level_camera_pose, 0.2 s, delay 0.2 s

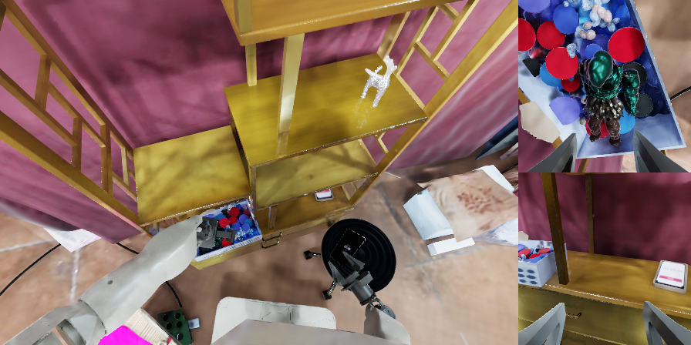R 278 954 155, -54 1 84, 84 0 54, 63. L -191 960 250, -1 98 19, -12 19 -97, 45. Base. Head 6 62. Camera 1099, 0 88 47, 100 0 0
R570738289446501584584500554063 L452740313499598519488519403045 B500500500 E500500

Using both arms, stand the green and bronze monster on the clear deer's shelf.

R570738289447501585585500553064 L452743314499599516488515402046
